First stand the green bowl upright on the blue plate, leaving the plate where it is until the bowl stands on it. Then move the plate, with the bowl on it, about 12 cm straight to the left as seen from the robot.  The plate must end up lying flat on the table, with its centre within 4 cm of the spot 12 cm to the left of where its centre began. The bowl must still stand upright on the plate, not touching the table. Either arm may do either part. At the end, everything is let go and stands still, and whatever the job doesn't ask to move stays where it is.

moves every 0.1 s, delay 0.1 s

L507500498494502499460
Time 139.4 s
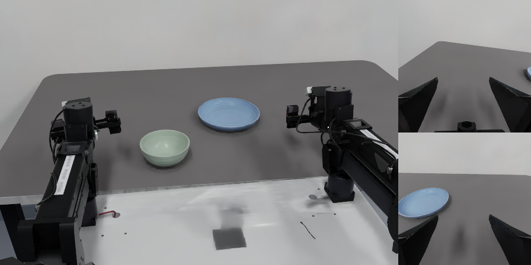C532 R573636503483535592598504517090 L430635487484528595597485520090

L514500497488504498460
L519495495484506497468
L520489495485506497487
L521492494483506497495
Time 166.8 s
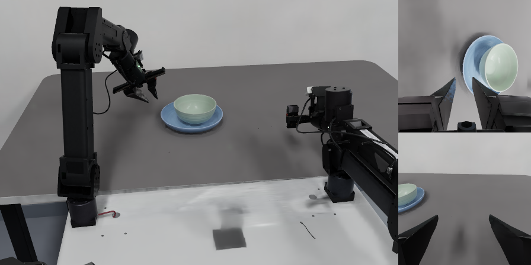C532 R573636503483535592598504517090 L469647531539589524591459501028

done
